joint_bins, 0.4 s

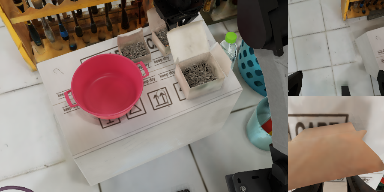R joints 20 132 110 -70 0 3, 412 -158 67, -3 0 -100, 29 -96 0, 26. L joints 12 74 91 -79 5 11, 271 353 314, 47 1 -88, -1 -100 -1, 90. Camera -117 -4 714, 47 -6 -88, -14 -99 0

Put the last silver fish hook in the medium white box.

128 128 128 130 128 128 43 128 128 128 128 128 128 255
